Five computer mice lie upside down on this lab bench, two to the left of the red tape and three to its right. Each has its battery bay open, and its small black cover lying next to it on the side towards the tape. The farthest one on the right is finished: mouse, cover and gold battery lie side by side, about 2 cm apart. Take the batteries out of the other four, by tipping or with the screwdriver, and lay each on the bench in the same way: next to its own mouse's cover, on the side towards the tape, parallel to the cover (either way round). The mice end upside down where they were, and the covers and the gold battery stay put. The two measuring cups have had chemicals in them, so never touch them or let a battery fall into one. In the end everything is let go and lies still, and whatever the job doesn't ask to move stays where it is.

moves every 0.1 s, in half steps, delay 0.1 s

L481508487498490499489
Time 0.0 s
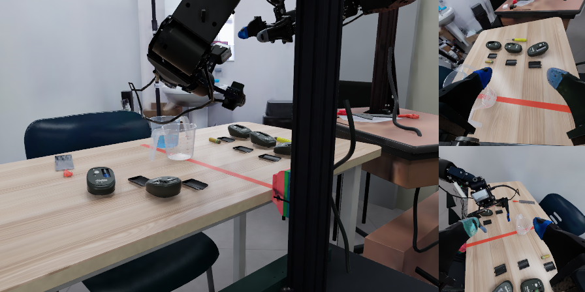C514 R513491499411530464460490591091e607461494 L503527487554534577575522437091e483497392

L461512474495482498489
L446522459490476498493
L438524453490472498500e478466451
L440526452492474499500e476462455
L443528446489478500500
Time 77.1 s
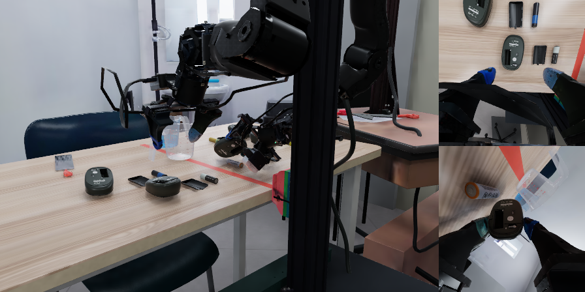C514 R505558495430536562438426473057e580503472 L473546432471591530572500569079e512496370

R499480497478510521490
R501478498474512524490
R503480497472514525490
R503480499472514525490
R503482497472514525490
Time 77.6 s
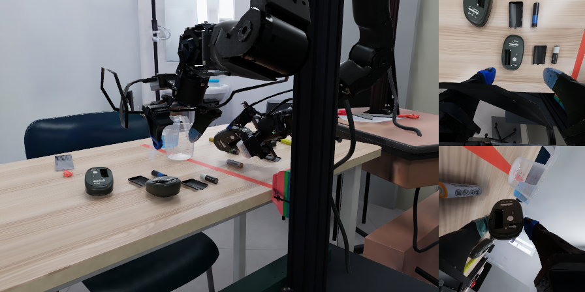C514 R505553496430535562452413495057e584502473 L473546432471591530572500569079e512496370

R505484498472514525490
R507486499471514526490
R508486501471512526490
R512488503472512525490
R514490504472514525490
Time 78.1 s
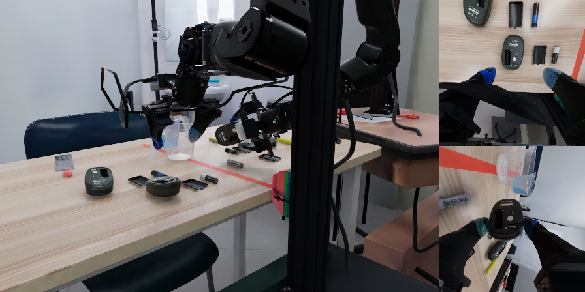C514 R507549497430536562473407523057e587501472 L473546432471591530572500569079e512496370

R518494504472514525490
R520494504472512525490
R527496508472512525490
R531496509473512525490
R536500512472512525490
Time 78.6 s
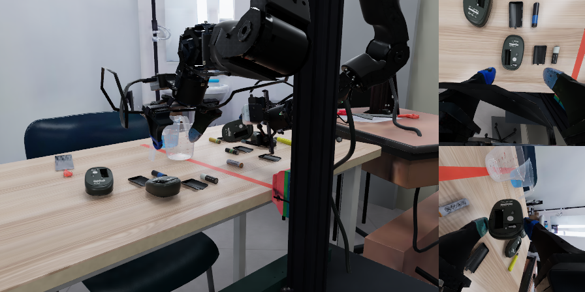C514 R512548499429536561497413548057e593499471 L473546432471591530572500569079e512496370

R538504512472512525490
R544504515472512523490e536488472
R548506515472510523490e537488466
R556512516469512521490
R556514516471510522490
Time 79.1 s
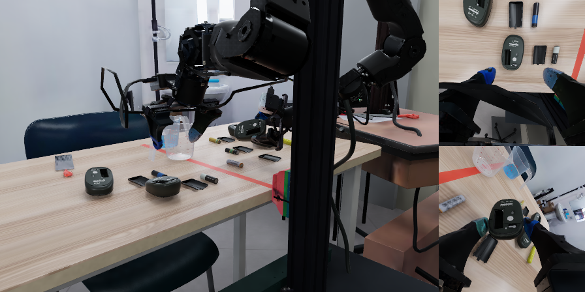C514 R521549503427536558521430569057e600496468 L473546432471591530572500569079e512496370

R560514522471512520490
R563516521471512520490e525486478
R562516519471510520490e521488481
R567520521470512519490
R562520519468510519490
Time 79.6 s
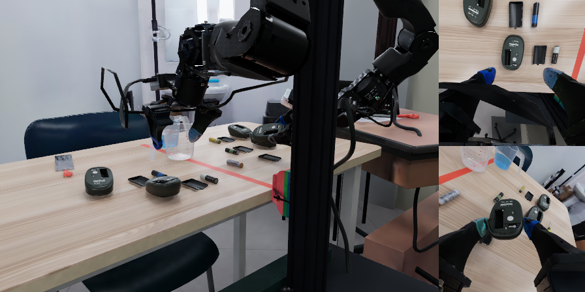C514 R535553507425536555539457582057e605493465 L473546432471591530572500569079e512496370

R562520523470512518490
R553520519472512518490
R546522514475510517490
R533516510482508512490
R522518510486508507490
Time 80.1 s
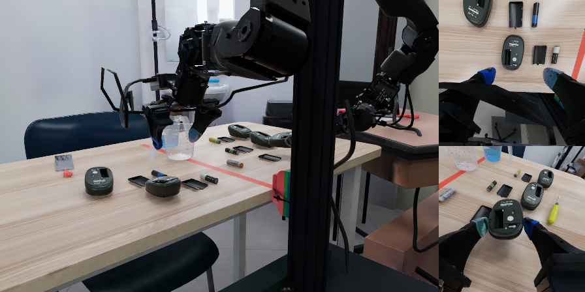C514 R547559511423538552550485585057e607492465 L473546432471591530572500569079e512496370

R510516507487506510490
R510516507489506510490
R507512503493506506490
R504512502496504505490
R500512500496502505490
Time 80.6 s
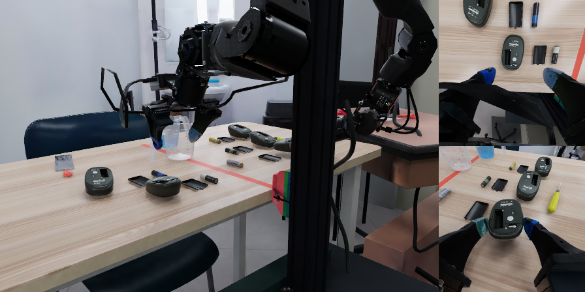C514 R550562512423538552554496584057e604494465 L473546432471591530572500569079e512496370

R502514501
R500516500497502503490
R498512499
R499504497498502504523
R500502496499500502523
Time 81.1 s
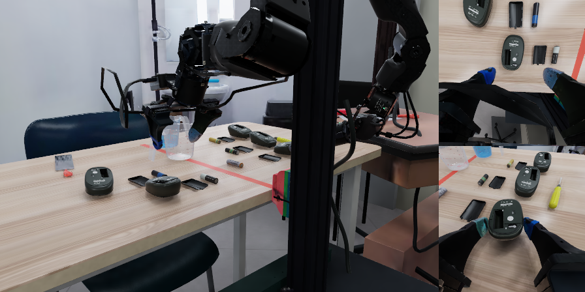C514 R550565513424538552556499583058e602496465 L473546432471591530572500569079e512496370

R502502496497500501520
hold
hold
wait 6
R498484499
R500466500
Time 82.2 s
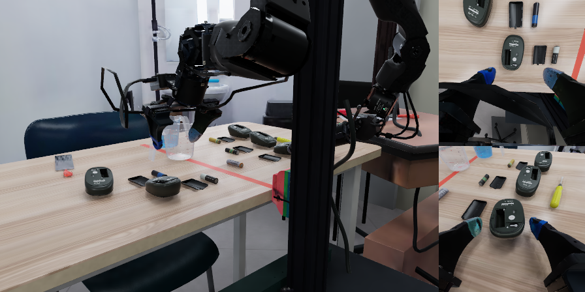C514 R550565512423538551556501583078e602495465 L473546432471591530572500569079e512496370

R485446494498502495467
R473436486497506488467
R448452470490506487479
R437480464487508485500
R437494465487510485500
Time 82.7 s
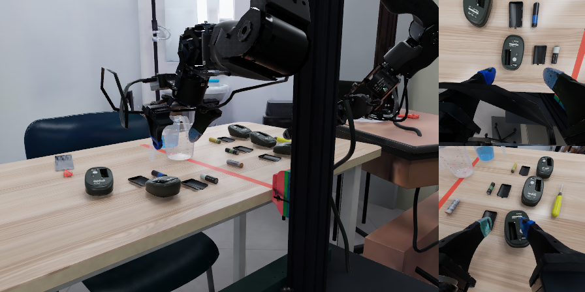C514 R544556509430548553560499580047e609489464 L473546432471591530572500569079e512496370

R432500461486508487500
R426500465488508488500
R427500468488510488500
R425500467487510490500
R425502467487510490500
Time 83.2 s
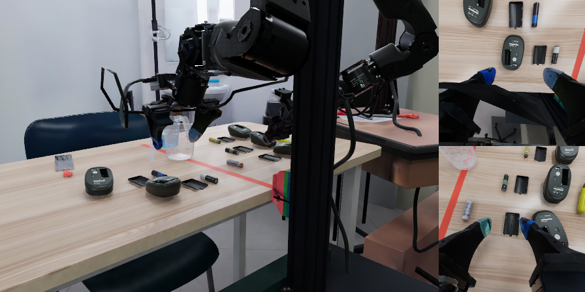C514 R530558500443565551566499575047e603495461 L473546432471591530572500569079e512496370

R426504465487510490500
R427508468485510489500
R430512469485510489500
R440510473487508490500e429528469
R458504481492504494500e450518460
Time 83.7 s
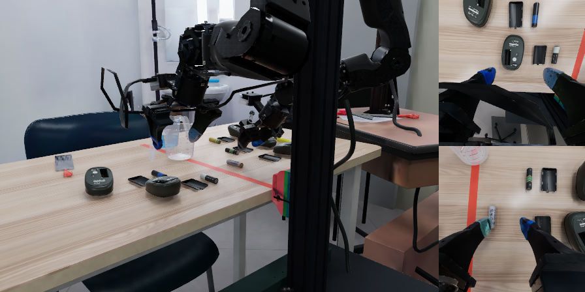C514 R514561492455577546572499570047e588504460 L473546432471591530572500569079e512496370

R473514486493506497500
R484524491495506496500
R485526494495504496500
R484518497
R487512499498502499500e479502484
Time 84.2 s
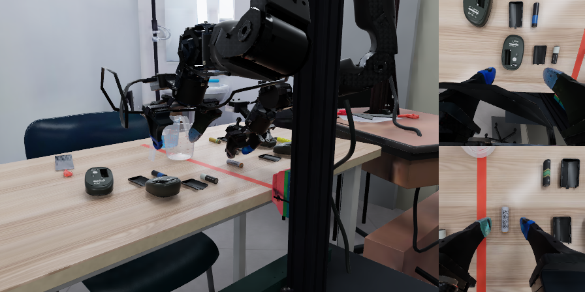C514 R509565488460581543573500568047e579506454 L473546432471591530572500569079e512496370

R494512499e484502482
R498514499
R503518499
R502516501
R502510501
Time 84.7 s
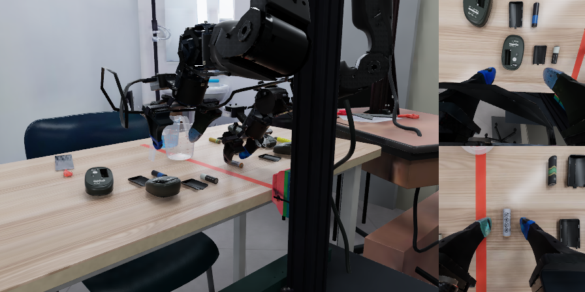C514 R507568488460581543574500567047e576507452 L473546432471591530572500569079e512496370

R500504500
hold
hold
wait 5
R499500502500500500460
R499500502500500500460
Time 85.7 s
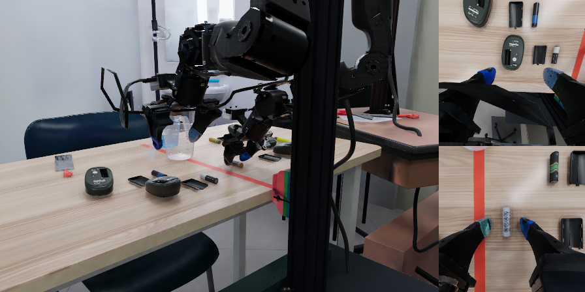C514 R508569488461581543574500567040e575507452 L473546432471591530572500569079e512496370

R500500500500500500467
R501502498500500500487
R501502498500500500488
R501502498500500500488
R500500500500500500488
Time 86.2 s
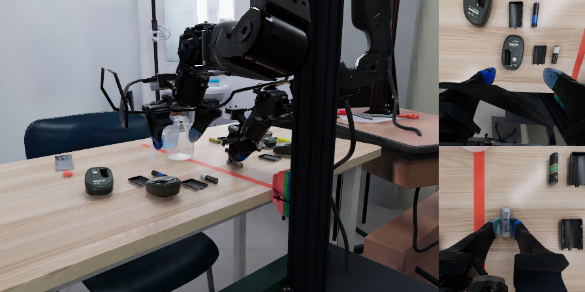C514 R507569488460581544574500567013e576507452 L473546432471591530572500569079e512496370

R509482504
R517462505
R540462518
R559478526503498499490
R565494526
